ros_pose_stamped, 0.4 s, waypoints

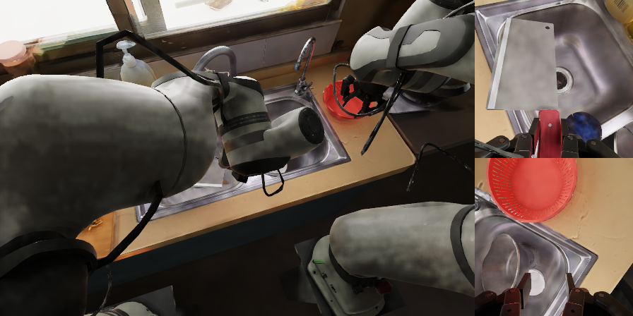R 376 -475 354, 9 5 -99, -87 -48 -10, 45. L 331 -87 302, 36 32 -88, 87 -45 19, 28. Camera 2 3 978, 45 -14 -88, -29 -96 0
right_pose: {position: {x: 0.3762, y: -0.4752, z: 0.3540}, orientation: {x: -0.860, y: 0.508, z: -0.027, w: 0.042}}
right_gripper: {position: 0.0450}
left_pose: {position: {x: 0.3314, y: -0.0873, z: 0.3016}, orientation: {x: -0.816, y: -0.521, z: -0.245, w: 0.041}}
left_gripper: {position: 0.0283}

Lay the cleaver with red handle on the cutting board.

right_pose: {position: {x: 0.4200, y: -0.3536, z: 0.2761}, orientation: {x: -0.744, y: 0.668, z: 0.023, w: 0.016}}
right_gripper: {position: 0.0452}
left_pose: {position: {x: 0.3896, y: 0.0526, z: 0.2890}, orientation: {x: -0.764, y: -0.579, z: -0.274, w: 0.081}}
left_gripper: {position: 0.0000}
